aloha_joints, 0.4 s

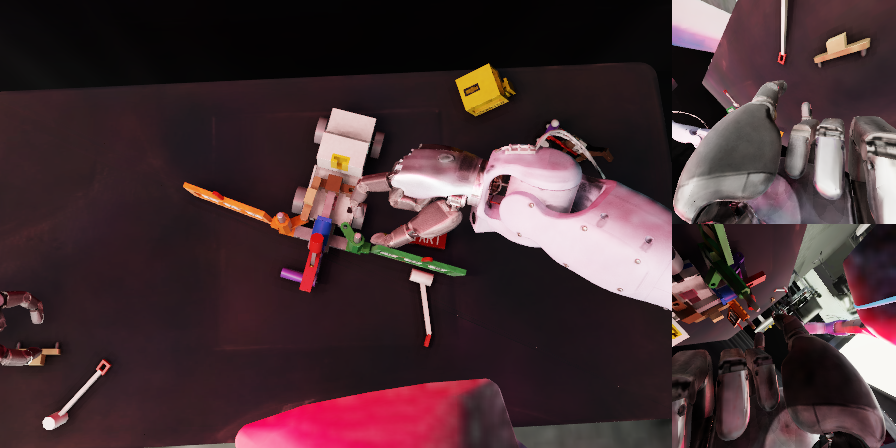R joints 77 -54 -3 95 -76 4 21, 392 -39 182, -33 69 -65, -90 -44 -1, 30, tips -52 -69 199, -48 -107 199, -28 -75 101, -8 -76 93, 11 -84 84. L joints 32 -92 31 88 -90 13 24, 304 452 93, -29 -32 -90, 93 12 -35, 38, tips -51 71 197, -49 119 196, -28 79 97, -7 80 91, 12 87 82. Camera 240 24 946, 20 -2 -98, -11 -99 0
[0.555, -1.612, 0.543, 1.538, -1.577, 0.219, 0.416, 0.39, -0.051, 0.071, 0.197, -0.049, 0.119, 0.196, -0.028, 0.079, 0.097, -0.007, 0.080, 0.091, 0.012, 0.087, 0.082, 1.342, -0.935, -0.057, 1.659, -1.334, 0.074, 0.365, 0.32, -0.052, -0.069, 0.199, -0.048, -0.107, 0.199, -0.028, -0.075, 0.101, -0.008, -0.076, 0.093, 0.011, -0.084, 0.084]

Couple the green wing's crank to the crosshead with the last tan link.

[0.540, -1.624, 0.530, 1.554, -1.715, 0.122, 0.424, 0.42, -0.050, 0.072, 0.196, -0.048, 0.118, 0.196, -0.028, 0.079, 0.096, -0.007, 0.080, 0.091, 0.012, 0.087, 0.082, 1.340, -0.935, -0.056, 1.659, -1.333, 0.072, 0.366, 0.33, -0.052, -0.069, 0.199, -0.048, -0.107, 0.199, -0.028, -0.075, 0.101, -0.008, -0.076, 0.093, 0.011, -0.084, 0.084]
